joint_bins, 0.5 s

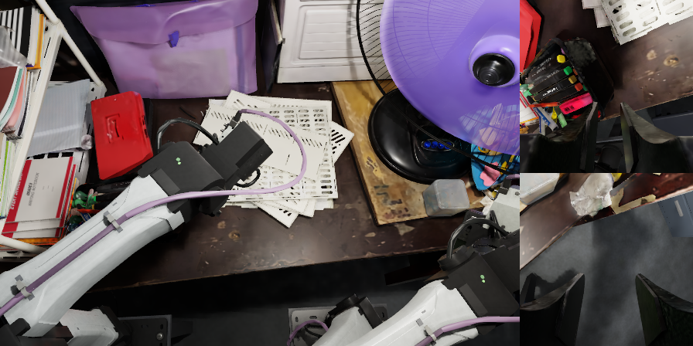R joints -64 51 48 -40 -2 -36, 101 -470 194, 35 -65 -68, -54 -73 42, 54. L joints -50 94 88 -71 -24 -14, 246 37 198, 45 10 -88, -46 -82 -33, 23. Camera 29 -64 821, 37 -2 -93, -5 -100 0

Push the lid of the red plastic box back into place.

128 128 128 128 128 128 160 172 98 102 138 147 126 29
